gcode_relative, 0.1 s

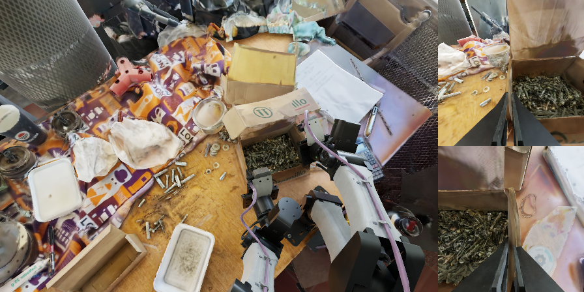R 161 -383 63, 53 -24 -82, -40 -92 1, 6. L 207 -180 98, 83 -45 -32, -48 -88 -1, 6. Camera 146 3 794, 25 -24 -94, -69 -72 0

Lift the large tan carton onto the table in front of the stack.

T1 G91 G1 X-0.3 Y0.3 Z0.4 A0.0 B0.0 C0.0 S0.0
T2 G91 G1 X0.0 Y0.0 Z0.0 A0.0 B0.0 C0.0 S0.0
